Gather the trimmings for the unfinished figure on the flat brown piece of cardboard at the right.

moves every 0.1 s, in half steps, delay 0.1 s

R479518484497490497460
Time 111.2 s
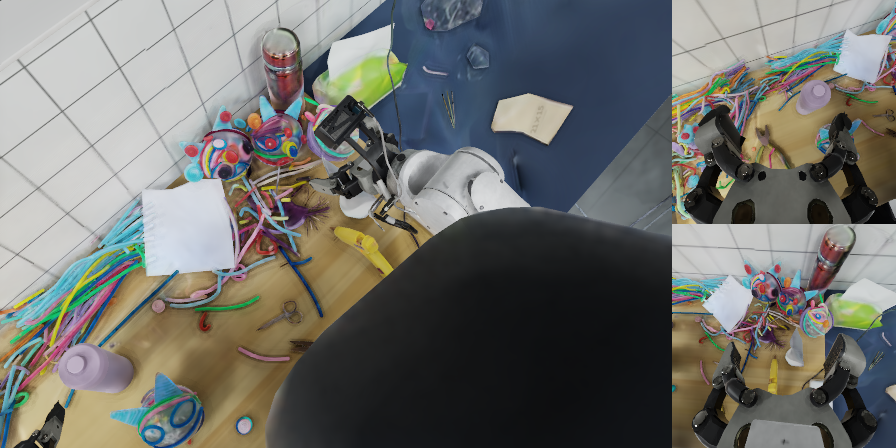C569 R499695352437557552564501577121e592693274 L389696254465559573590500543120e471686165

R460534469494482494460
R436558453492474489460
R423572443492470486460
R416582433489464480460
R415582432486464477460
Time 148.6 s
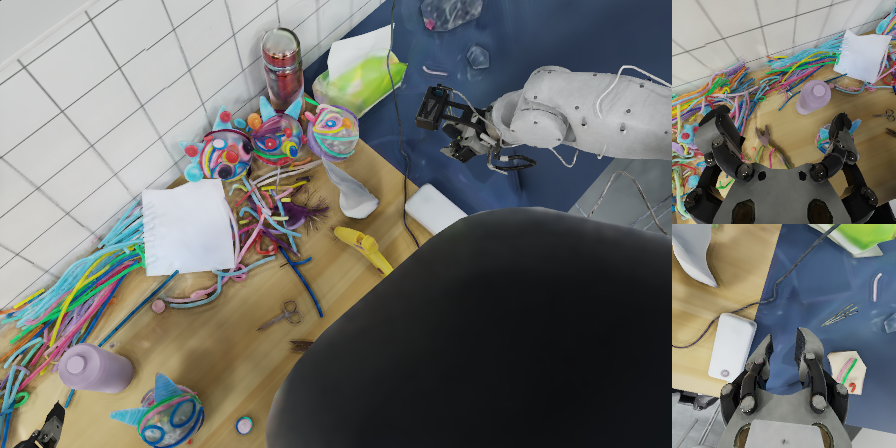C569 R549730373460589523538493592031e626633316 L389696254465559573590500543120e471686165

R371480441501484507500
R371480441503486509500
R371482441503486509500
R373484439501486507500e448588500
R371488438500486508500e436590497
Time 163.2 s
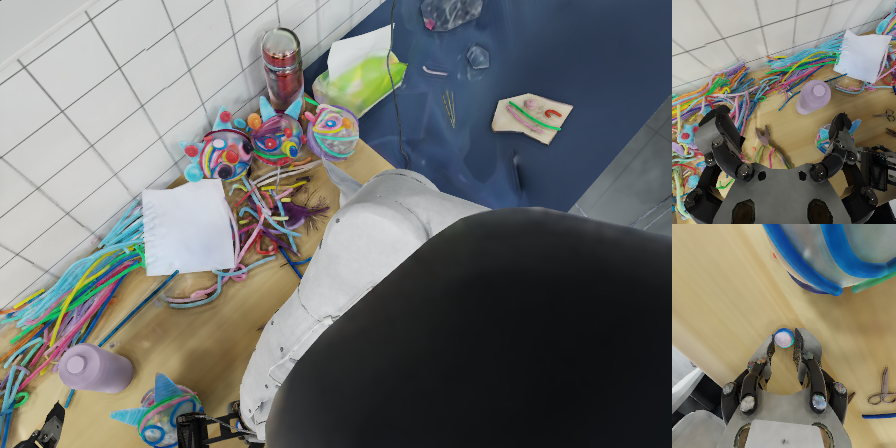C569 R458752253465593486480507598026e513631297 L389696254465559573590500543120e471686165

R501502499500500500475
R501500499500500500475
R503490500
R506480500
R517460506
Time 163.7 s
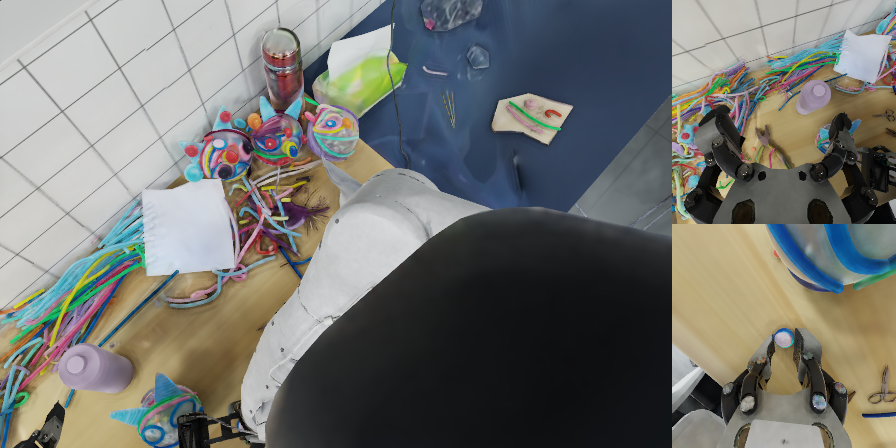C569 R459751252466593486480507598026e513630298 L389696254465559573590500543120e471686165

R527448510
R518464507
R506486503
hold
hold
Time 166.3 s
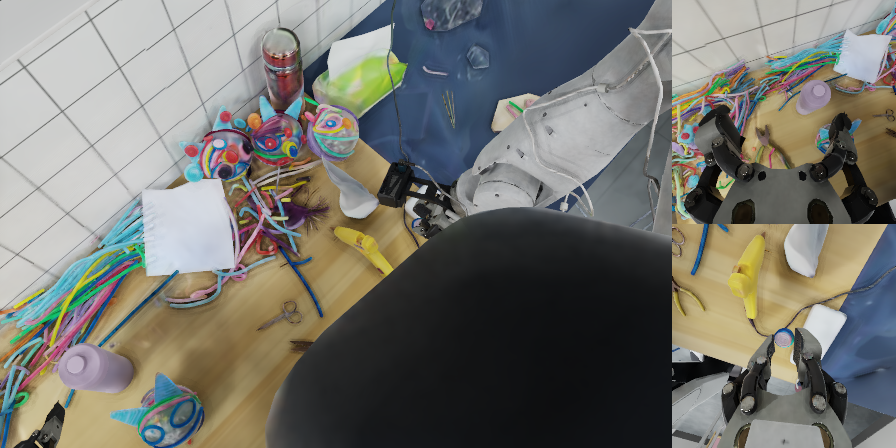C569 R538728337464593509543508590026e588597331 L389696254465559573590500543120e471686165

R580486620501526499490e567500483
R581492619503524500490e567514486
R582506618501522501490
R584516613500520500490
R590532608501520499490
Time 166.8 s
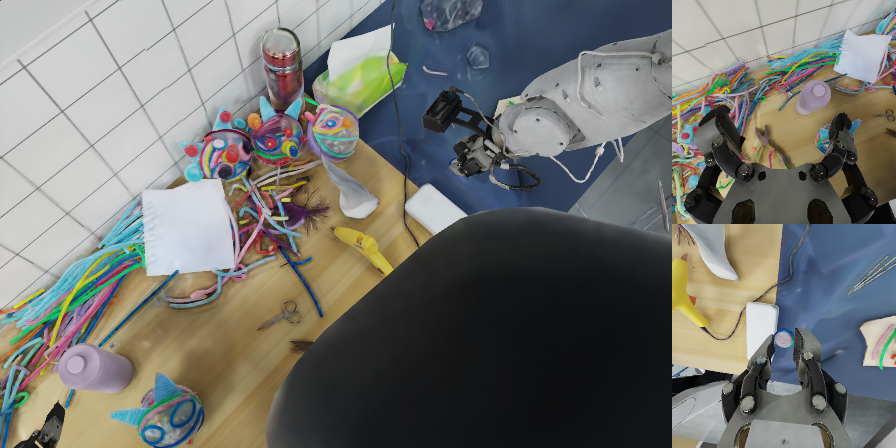C569 R557727365466593516560508579026e601599328 L389696254465559573590500543120e471686165

R590542602501518499490e541572505
R589556595499516499490e537590506
R587564594499516501490
R579566577500514500490
R572564558500510497490
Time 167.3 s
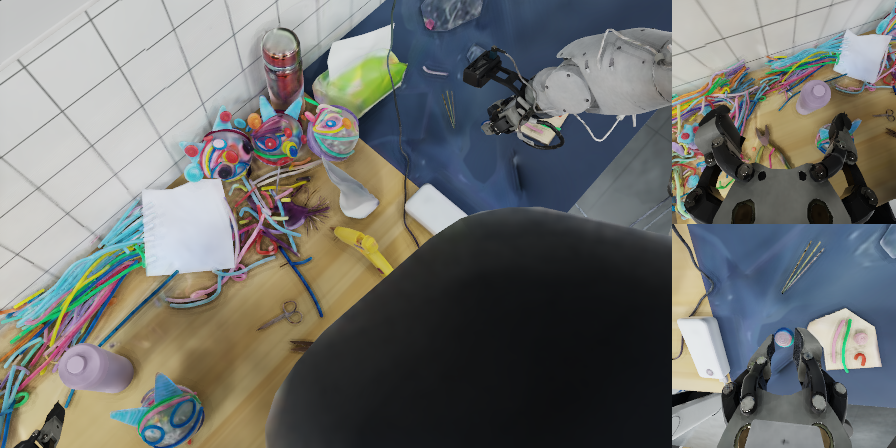C569 R577738390467592521571510570026e606617330 L389696254465559573590500543120e471686165

R556558541499506496490
R547552538499506496490
R529534519
R517516503
R503504497
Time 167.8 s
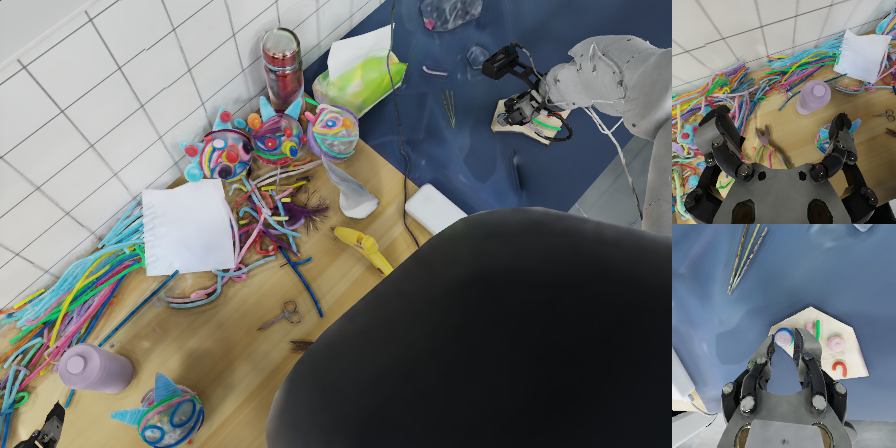C569 R588749399470593522575509566026e599632333 L389696254465559573590500543120e471686165

hold
hold
R497500500500498500514
R500500500500498500508
R500500500500500500506
hold
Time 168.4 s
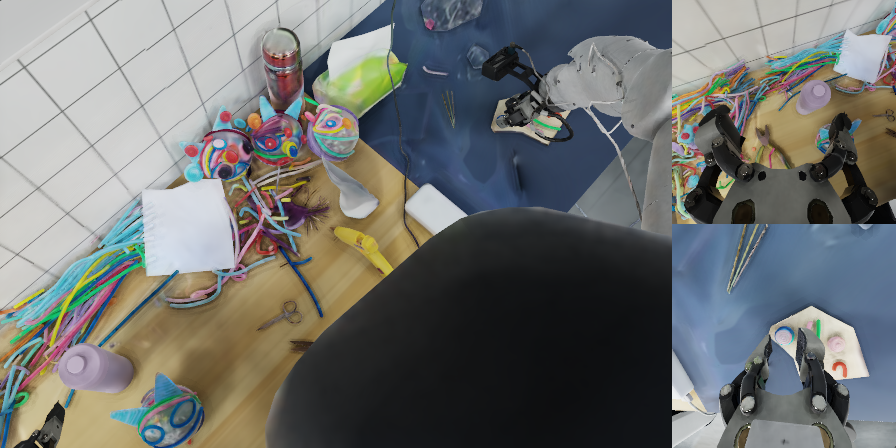C569 R588749399469593522575509566034e599632333 L389696254465559573590500543120e471686165

hold
hold
R497478494500500503500
R496458487
R493442479
R486436471
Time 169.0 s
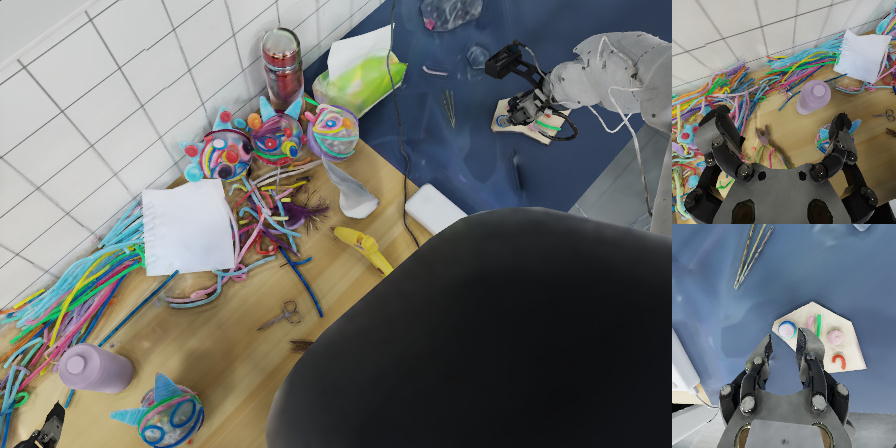C569 R588744397470593521574509566034e603627332 L389696254465559573590500543120e471686165

R481432466
R478432463503500503500
R477442467
R477452473500500503500
R489474486
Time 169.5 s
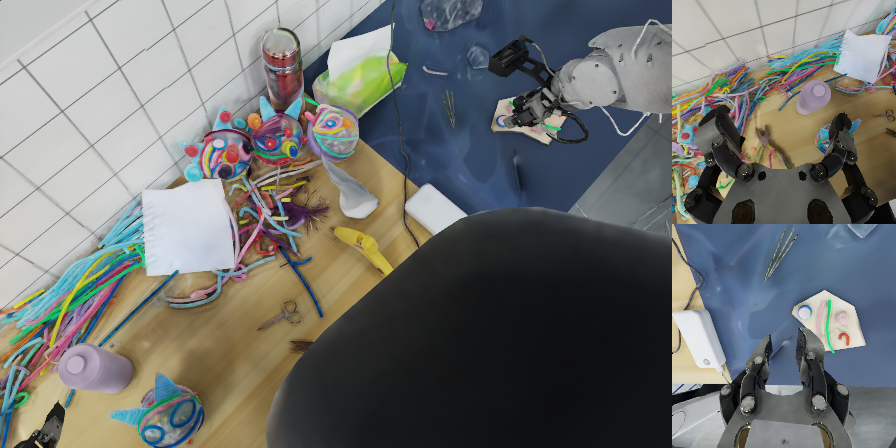C569 R584730388469593522574509566034e615613325 L389696254465559573590500543120e471686165

R496490496
hold
hold
hold
hold
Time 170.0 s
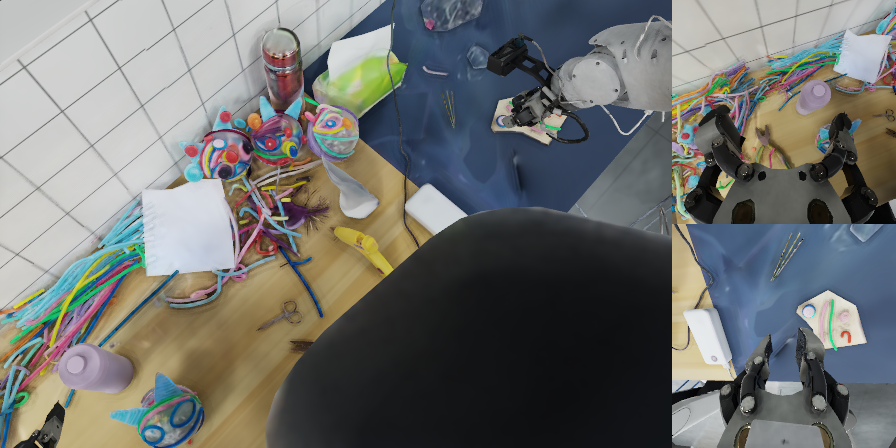C569 R583728387469593522574509566034e615610324 L389696254465559573590500543120e471686165

hold
hold
hold
hold
hold
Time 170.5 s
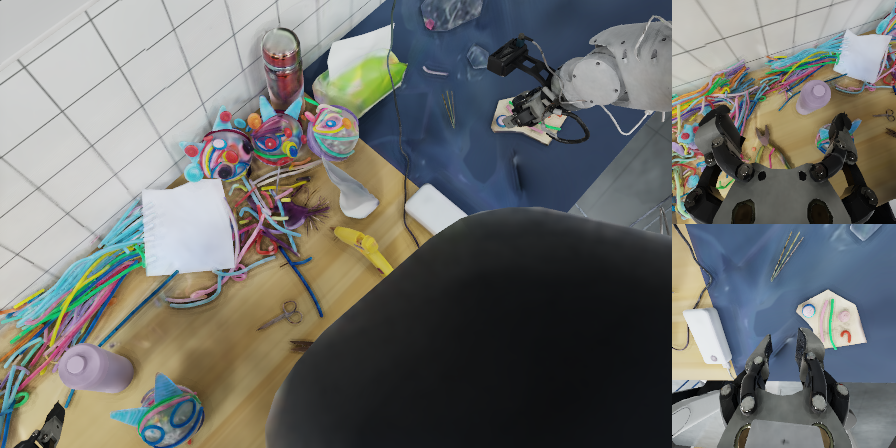C569 R583728387469593522574509566034e615609324 L389696254465559573590500543120e471686165

hold
hold
hold
hold
hold
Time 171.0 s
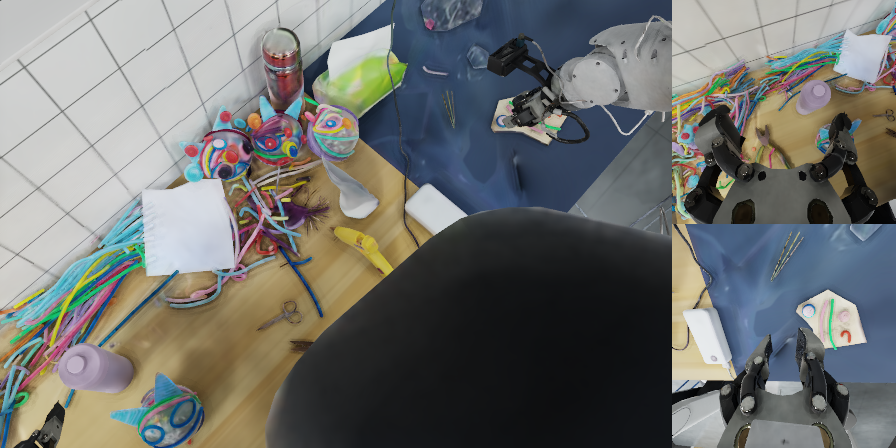C569 R583728387469593522574509566034e615609324 L389696254465559573590500543120e471686165

done
